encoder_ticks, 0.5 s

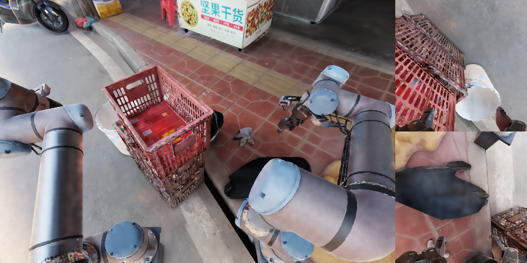R joints 57 -99 104 -88 -79 -55, 429 -355 471, 1 22 -98, -39 90 20, 69. L joints 108 -115 106 -109 -100 18, 374 513 609, 49 -3 -87, 4 100 -1, 87. Camera -112 32 1137, 63 2 -78, 1 -100 -2
2702,921,3229,1050,1145,1418,69,3273,744,3259,807,914,2254,87

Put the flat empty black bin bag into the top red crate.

2833,1296,3034,1186,1025,1267,70,3273,744,3259,807,914,2254,87
